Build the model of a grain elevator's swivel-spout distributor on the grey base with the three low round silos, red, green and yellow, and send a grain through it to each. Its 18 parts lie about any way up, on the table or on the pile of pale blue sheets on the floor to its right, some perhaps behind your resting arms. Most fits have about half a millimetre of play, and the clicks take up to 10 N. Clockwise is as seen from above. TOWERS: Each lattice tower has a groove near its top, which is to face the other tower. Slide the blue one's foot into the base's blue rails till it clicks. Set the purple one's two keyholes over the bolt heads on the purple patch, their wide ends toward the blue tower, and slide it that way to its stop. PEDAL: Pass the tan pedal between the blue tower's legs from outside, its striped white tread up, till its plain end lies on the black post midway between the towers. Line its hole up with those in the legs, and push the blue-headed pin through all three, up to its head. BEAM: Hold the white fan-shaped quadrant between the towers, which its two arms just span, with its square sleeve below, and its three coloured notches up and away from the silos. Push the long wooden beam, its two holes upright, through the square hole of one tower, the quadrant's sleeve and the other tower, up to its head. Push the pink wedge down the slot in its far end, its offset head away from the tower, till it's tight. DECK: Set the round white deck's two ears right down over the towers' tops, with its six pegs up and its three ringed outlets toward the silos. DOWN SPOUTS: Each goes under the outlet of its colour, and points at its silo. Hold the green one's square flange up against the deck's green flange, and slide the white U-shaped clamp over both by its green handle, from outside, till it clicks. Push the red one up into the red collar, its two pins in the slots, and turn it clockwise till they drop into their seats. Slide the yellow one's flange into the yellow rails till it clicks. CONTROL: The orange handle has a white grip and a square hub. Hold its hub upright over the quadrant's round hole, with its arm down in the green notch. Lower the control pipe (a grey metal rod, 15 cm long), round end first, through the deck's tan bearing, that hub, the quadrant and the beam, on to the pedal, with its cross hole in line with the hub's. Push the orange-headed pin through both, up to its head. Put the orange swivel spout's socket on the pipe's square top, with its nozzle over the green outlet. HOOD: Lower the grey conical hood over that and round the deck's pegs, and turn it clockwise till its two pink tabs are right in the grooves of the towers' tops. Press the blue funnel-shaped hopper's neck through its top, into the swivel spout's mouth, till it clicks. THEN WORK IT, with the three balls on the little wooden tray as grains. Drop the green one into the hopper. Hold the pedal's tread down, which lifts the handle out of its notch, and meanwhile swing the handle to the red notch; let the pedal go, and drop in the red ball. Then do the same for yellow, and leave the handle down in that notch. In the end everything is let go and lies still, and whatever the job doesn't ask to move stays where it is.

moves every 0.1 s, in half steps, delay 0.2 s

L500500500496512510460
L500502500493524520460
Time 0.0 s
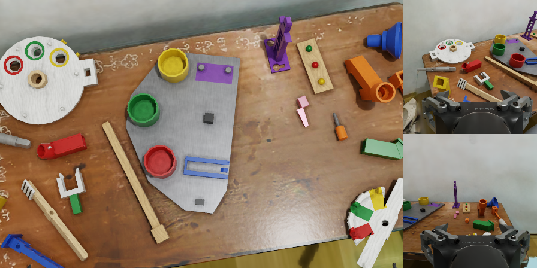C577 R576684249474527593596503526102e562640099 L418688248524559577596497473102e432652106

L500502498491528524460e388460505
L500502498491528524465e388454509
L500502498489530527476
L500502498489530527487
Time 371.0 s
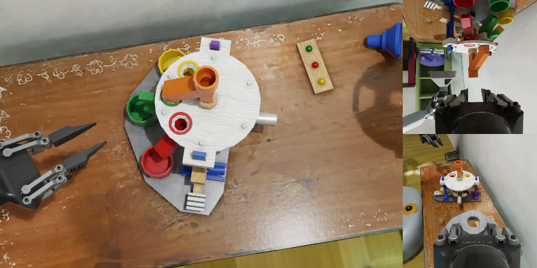C577 R588635307430571509513501599051e621567213 L463649285585514551449500586027e359601175

R452480496502492500490
R440480497500492500490
R424476496500490500490
R448482499502492500490
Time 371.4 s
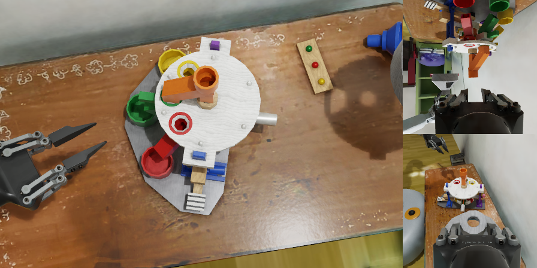C577 R577631306430571506508500600051e620564213 L463649285585514551449500586027e359601175

R450486496502492500490
R440486497500492500490
R422482496500490500490
R448486499502494500490
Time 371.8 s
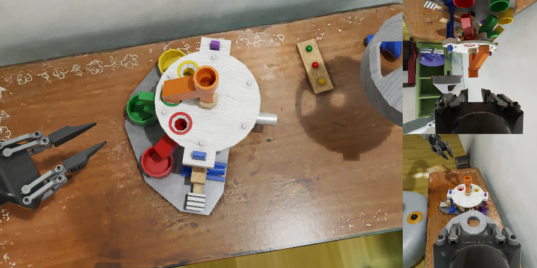C577 R565629306429571502503500600051e618561215 L463649285585514551449500586027e359601175

R450488496502494500490
R438488497500494500490
R420486496500492500490
R448490499502494500490
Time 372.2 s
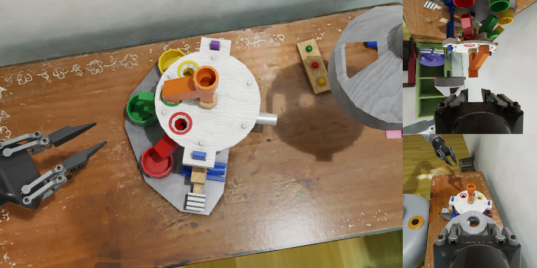C577 R554627305429571499499500600051e615559217 L463649285585514551449500586027e359601175

R450494498502494500490e491500512
R438494501500494500490
R420494496500490500490
R448498497500494500490
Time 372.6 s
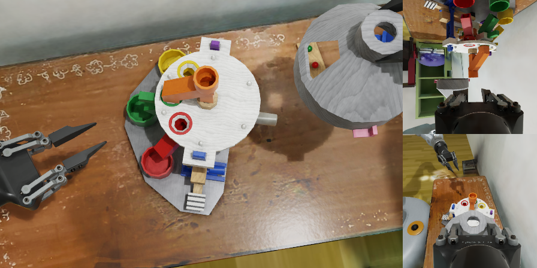C577 R542625305430571497496500600051e612557219 L463649285585514551449500586027e359601175

R450498498500496500490
R438500501500494500490
R420498498500492500490
R448500499
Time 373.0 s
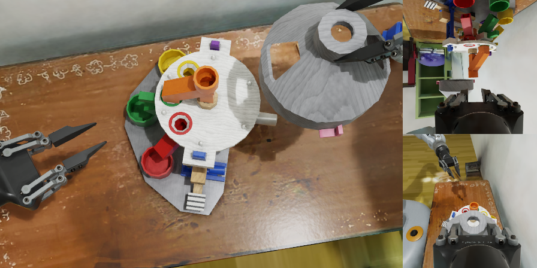C577 R531624305430571495492500600051e608556223 L463649285585514551449500586027e359601175

R450502498500494500490e485508521
R438502503e479510529
R420500502500492500490
R448500500500494500490
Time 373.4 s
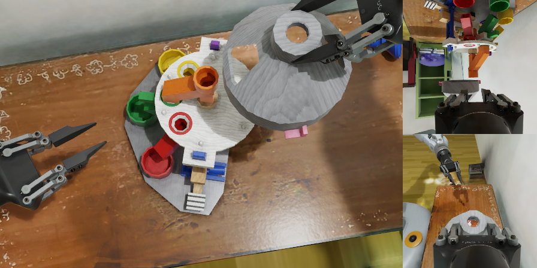C577 R519624305430571492488500599051e604555227 L463649285585514551449500586027e359601175

R450504502
R440508507500498500490
R430508499500494500490
R442528501e477520529
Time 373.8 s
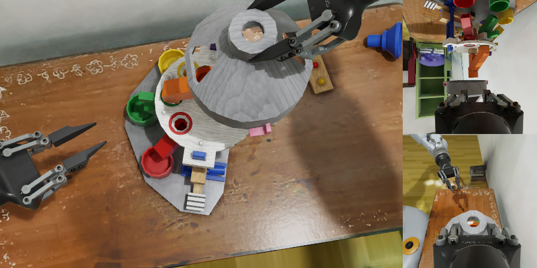C577 R507625305431571490486500599051e599555232 L463649285585514551449500586027e359601175

R452542504e487530527
R470534497
R486536495
R496540502
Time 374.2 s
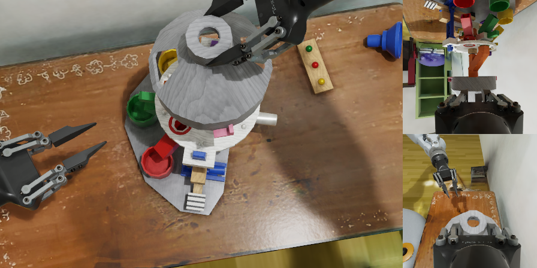C577 R496630305431571489484500599051e594558237 L463649285585514551449500586027e359601175

R498544498
R500534498
R500526498
R500524500
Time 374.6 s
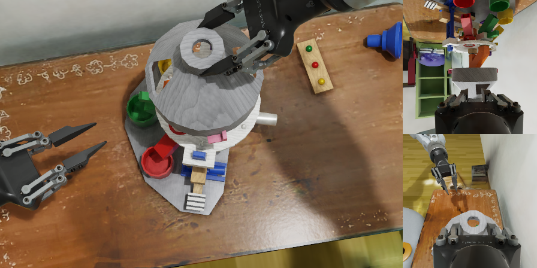C577 R495637305431571489484500599051e594561239 L463649285585514551449500586027e359601175

R500522500
R500520500
R500518500
R500518500e504518504
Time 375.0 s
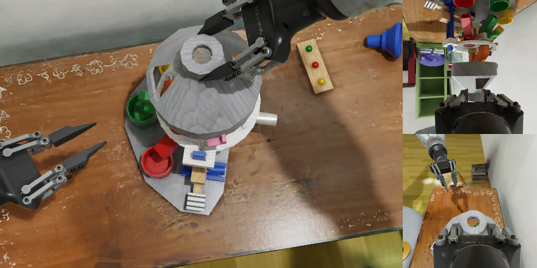C577 R495641305431571489484500599051e594563240 L463649285585514551449500586027e359601175

R500518498e506518504
R498510500
R500506500
hold
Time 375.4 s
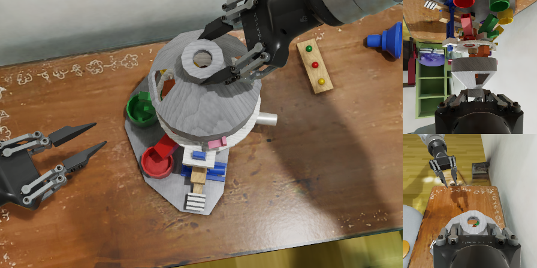C577 R495644305431571489484500599051e594565241 L463649285585514551449500586027e359601175

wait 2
R504510500
R508520500500500502490
R508518498
R506520498
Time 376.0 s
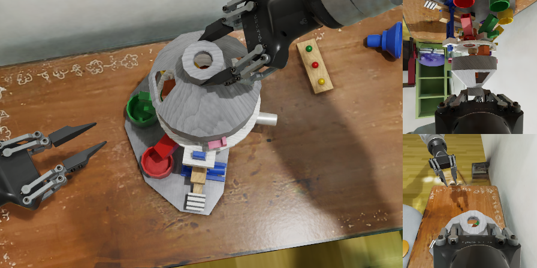C577 R495645305431571489483499599051e595566241 L463649285585514551449500586027e359601175

R500518498
R500520498
R502514498
R502514500
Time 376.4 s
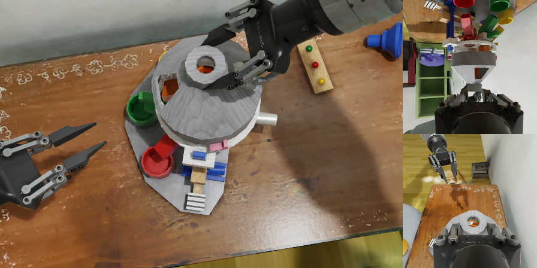C577 R496649305430571489484499599051e595567241 L463649285585514551449500586027e359601175

R500514500
R500512500
R500508500
R500508500
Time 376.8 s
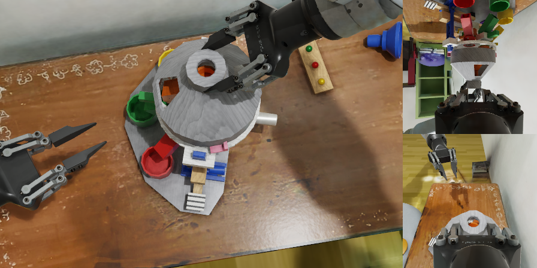C577 R496651305430571489484500599051e595568242 L463649285585514551449500586027e359601175

R500508500
R500506500
hold
hold
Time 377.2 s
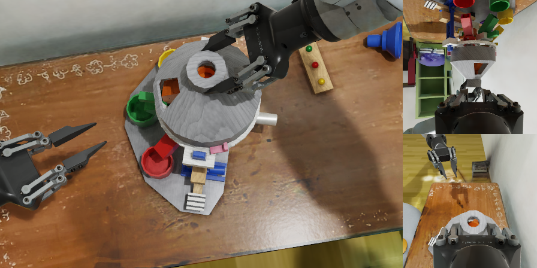C577 R496652305430571489484500599051e595569242 L463649285585514551449500586027e359601175

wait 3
R500502500
R500506500
R500508498
R502508498500502500490
R502506500500506500490
R502504500498508500490
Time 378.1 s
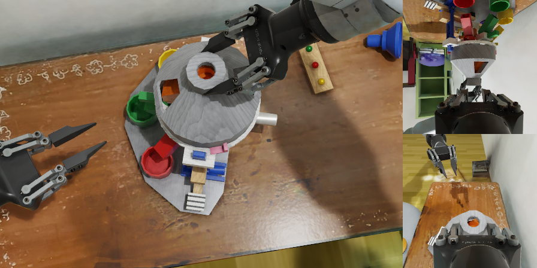C577 R496653305430571489484500599051e595569242 L463649285585514551449500586027e359601175

R502502498500508500490
R502502498500510500490
R502502498500510500490
R502502498500510498490
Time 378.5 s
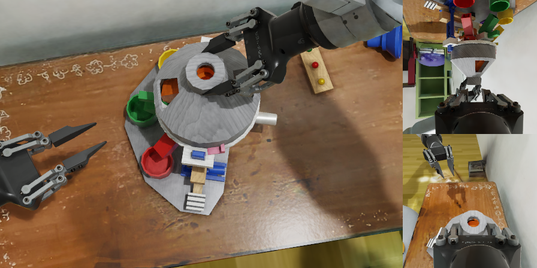C577 R496654305429570492489500599051e597569241 L463649285585514551449500586027e359601175

R502502498500510498490
R504502498500508500490
R504502498500510500490
R504502498498512500490
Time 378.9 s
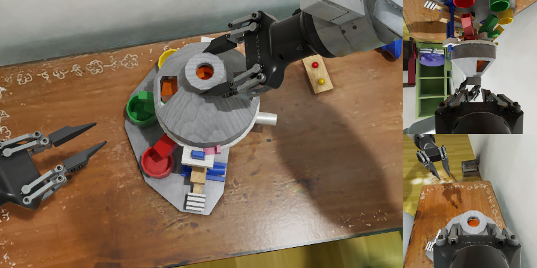C577 R496654305429571497496499600051e599568239 L463649285585514551449500586027e359601175

R502502498500506498490
R502502498
R502502498e506506498
R502502498e506508498
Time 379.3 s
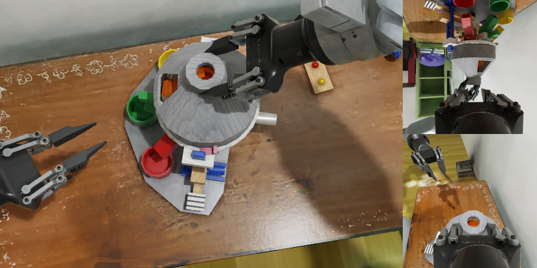C577 R496654305429570501501500600051e601568237 L463649285585514551449500586027e359601175

R502502498
R502502498
R502502498
R502502498
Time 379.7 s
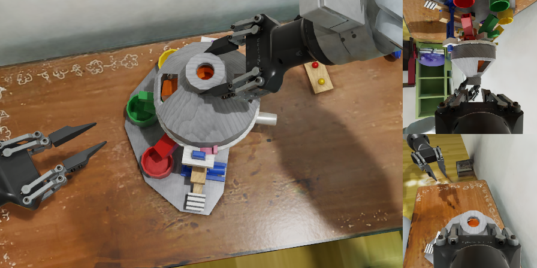C577 R496654305429571501501499600051e602569237 L463649285585514551449500586027e359601175

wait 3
R502502498498508500490
R502500498498514500490
R500500498500516500490
R500500498500514500490
R500500496500512500490
R500500498500510500490
